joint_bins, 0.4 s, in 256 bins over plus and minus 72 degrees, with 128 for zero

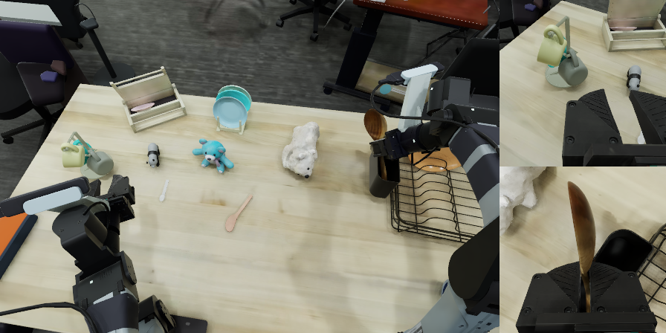R joints -3 113 101 -54 -17 -29, 482 -215 145, 41 29 -87, 51 -86 -5, 9. L joints 38 38 18 4 10 2, 268 414 187, 85 45 -27, 47 -88 0, 29. Camera 11 49 758, 51 8 -86, 15 -99 0

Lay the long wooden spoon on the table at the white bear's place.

127 128 148 112 123 128 0 128 128 128 128 128 128 81
